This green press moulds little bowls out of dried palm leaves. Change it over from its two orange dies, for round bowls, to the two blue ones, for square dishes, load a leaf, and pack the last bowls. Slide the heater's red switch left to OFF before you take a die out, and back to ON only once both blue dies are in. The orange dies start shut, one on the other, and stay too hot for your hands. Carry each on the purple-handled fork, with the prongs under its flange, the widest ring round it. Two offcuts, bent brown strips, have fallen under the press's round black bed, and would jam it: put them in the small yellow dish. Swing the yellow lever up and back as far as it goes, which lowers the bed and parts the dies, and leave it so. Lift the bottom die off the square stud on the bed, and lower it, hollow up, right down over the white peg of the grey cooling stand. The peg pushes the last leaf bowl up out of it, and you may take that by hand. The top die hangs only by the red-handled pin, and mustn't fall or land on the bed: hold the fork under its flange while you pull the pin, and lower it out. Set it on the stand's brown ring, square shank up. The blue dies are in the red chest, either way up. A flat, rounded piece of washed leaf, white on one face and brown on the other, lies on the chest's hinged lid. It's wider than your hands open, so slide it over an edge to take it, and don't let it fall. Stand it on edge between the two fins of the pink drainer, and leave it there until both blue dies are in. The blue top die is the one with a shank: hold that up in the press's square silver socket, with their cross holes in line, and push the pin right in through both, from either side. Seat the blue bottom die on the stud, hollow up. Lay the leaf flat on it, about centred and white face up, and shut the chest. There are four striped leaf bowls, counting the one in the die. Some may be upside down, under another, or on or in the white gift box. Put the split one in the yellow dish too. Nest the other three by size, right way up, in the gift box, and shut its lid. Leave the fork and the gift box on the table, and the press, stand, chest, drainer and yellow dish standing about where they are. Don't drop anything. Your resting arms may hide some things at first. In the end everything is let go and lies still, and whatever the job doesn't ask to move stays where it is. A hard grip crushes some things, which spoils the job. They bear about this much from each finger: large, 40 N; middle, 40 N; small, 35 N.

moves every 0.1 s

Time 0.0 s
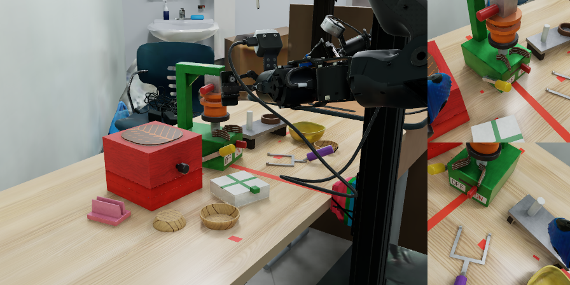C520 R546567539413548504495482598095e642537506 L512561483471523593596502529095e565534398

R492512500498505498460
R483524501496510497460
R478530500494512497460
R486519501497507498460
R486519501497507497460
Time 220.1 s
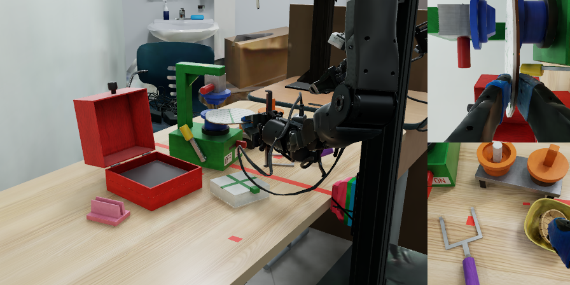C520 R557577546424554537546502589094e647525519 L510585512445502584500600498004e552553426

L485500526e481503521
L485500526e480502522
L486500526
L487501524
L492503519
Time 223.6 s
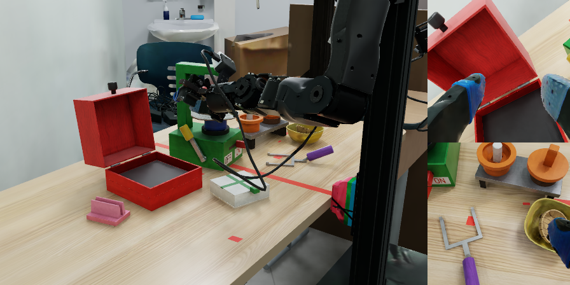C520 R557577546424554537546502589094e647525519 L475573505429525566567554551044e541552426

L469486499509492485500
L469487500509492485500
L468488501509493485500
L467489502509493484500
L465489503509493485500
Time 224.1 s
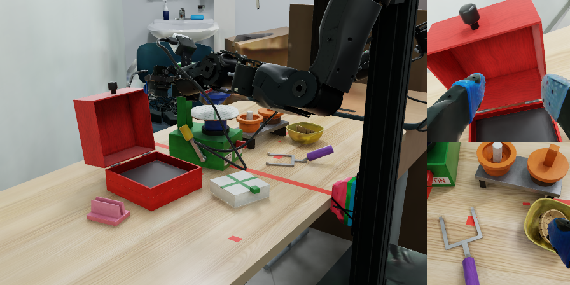C520 R557577546424554537546502589094e647525519 L460568506430535562571526566044e534551434

L469490504508494487500
L475493504506495490500
L481495504504496492500
L484497504503497493500
L487497503503498494500
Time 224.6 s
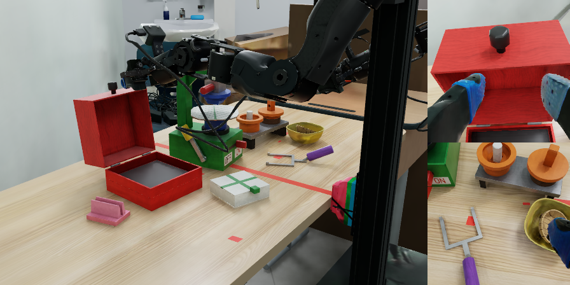C520 R557577546424554537546502589094e647525519 L450565507431539560569511572044e528548441

L489498502503498495500
L492499502502498496500
L493500503502499496500
L493499503502499496500
L493498502502498496500
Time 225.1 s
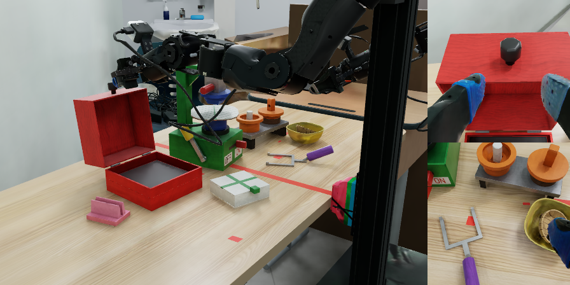C520 R557577546424554537546502589094e647525519 L445564508432542560567504574044e524546445

L494498503502499496500
L497500502502499498500
hold
hold
hold
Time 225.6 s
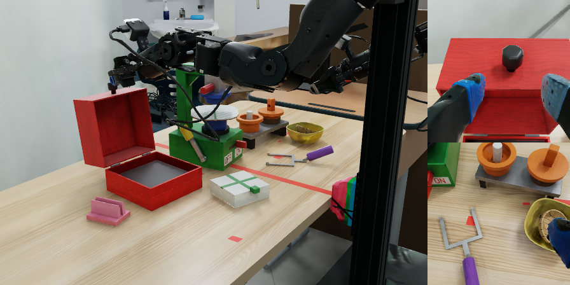C520 R557577546424554537546502589094e647525519 L444563509432542560567501575044e523545447

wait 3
L495503505
L490506509
L488507512
L488507513
L490508511
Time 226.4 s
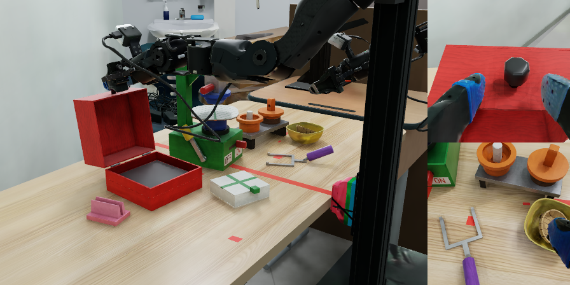C520 R557577546424554537546502589094e647525519 L440567512432542560566500575044e520542451

L492507509
L495505506
L497503505
L498501503
L499500502
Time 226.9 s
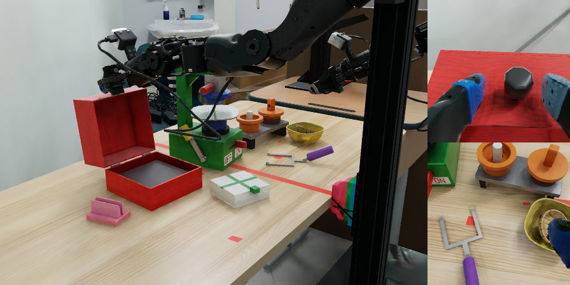C520 R557577546424554537546502589094e647525519 L437569515432543559565499576044e518538455

L500500501499501500495
L500500501499501500495
L500499502500501501494
L500499501500501501494
L500500501499501500494
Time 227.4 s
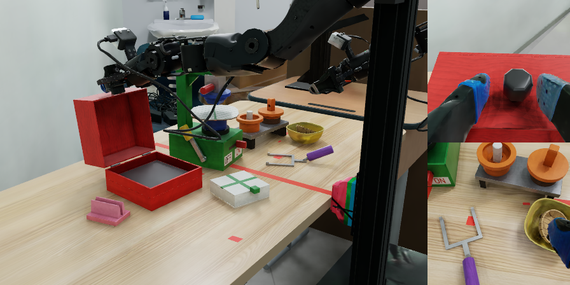C520 R557577546424554537546502589094e647525519 L437569515432542560566500575036e517537456

L500500500499500500494
L500499500500500500494
L501500500500500500494
L500500500500500500494
L500500500500500500494
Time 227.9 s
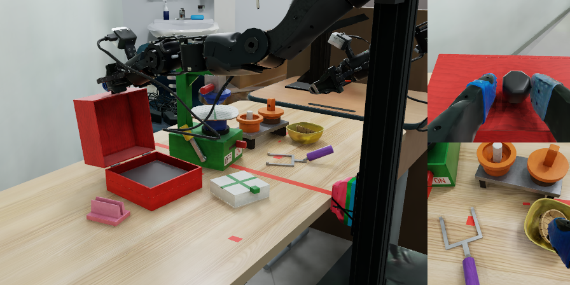C520 R557577546424554537546502589094e647525519 L437568516432542560566500575027e517537456

L500501500500500500494
L500500500500500500494
L500500499500500500494
L499500499500500500494
L499500499500500500495
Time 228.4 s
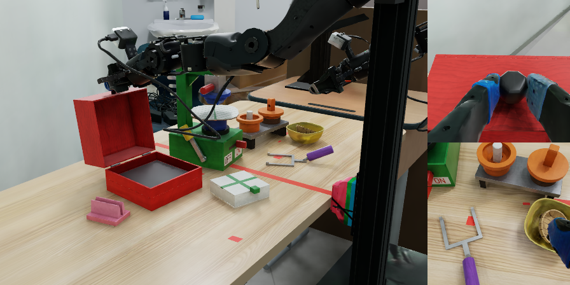C520 R557577546424554537546502589094e647525519 L437568516433542561567500574020e518538455

L500500500500500500495
L511499489500500500507
L520496478
L517498482
L518501481
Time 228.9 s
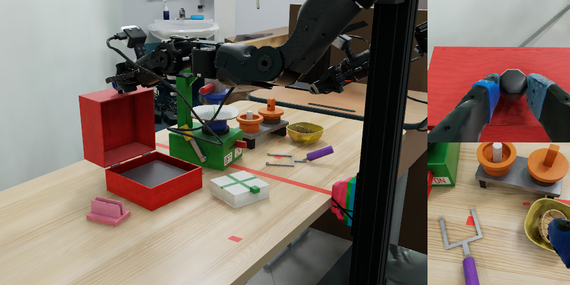C520 R557577546424554537546502589094e647525519 L443567511433542561567501574020e523544448

L524501477
L524502476500499500500
L524506476
L525509475501499500500
L524509476
